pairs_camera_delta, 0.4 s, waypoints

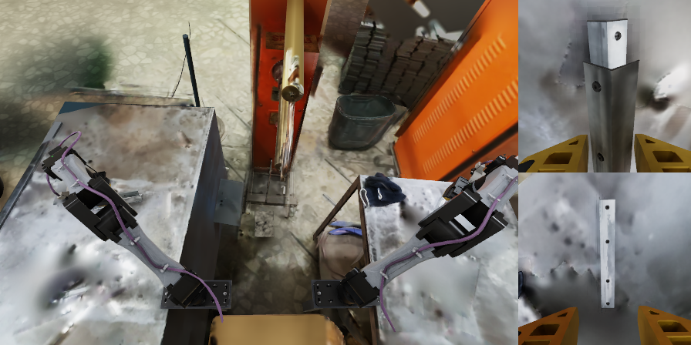R 636 93 875, 8 37 92, 78 55 -29, 35. L -532 86 944, 0 49 87, -18 -86 48, 26. Camera 921, 1 -49 -87

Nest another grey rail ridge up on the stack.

R: position x=-2 y=+13 z=+26 rotation rx=-2.0 ry=-0.8 rz=+0.9 grip=-7 | L: position x=-7 y=+4 z=+9 rotation rx=+0.7 ry=-0.6 rz=+0.4 grip=-26
